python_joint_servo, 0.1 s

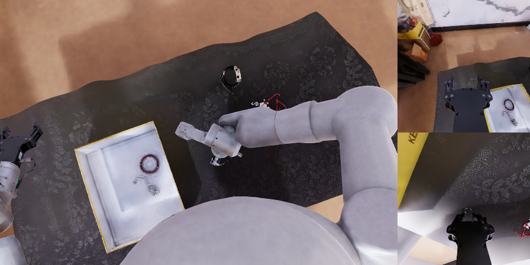R joints 47 24 -110 -77 92 43 -30, 258 -114 12, -1 0 -100, 70 -72 -1, 19. L joints 17 33 -12 -104 -26 39 -16, 456 365 265, 78 -15 -60, -17 -99 2, 69. Camera 142 -6 1194, 17 -6 -98, -32 -95 0
right.servo_j([0.824, 0.422, -1.923, -1.342, 1.607, 0.750, -0.524])
right.gripper.move(0.019)
left.servo_j([0.291, 0.579, -0.211, -1.818, -0.458, 0.674, -0.282])
left.gripper.move(0.069)

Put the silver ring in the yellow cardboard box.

right.servo_j([0.854, 0.471, -1.906, -1.448, 1.640, 0.772, -0.583])
right.gripper.move(0.017)
